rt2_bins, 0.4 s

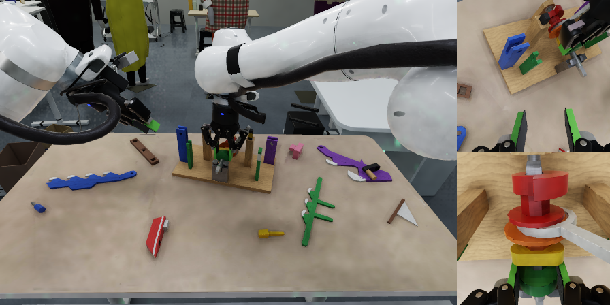R 532 -1 82, -14 3 -99, -25 -97 0, 40. L 495 193 203, 20 -63 -75, -54 -71 45, 44. Camera -75 5 557, 79 -3 -61, -2 -100 2

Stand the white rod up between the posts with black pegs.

0 132 127 123 126 119 128 254 128 128 128 128 128 128 128
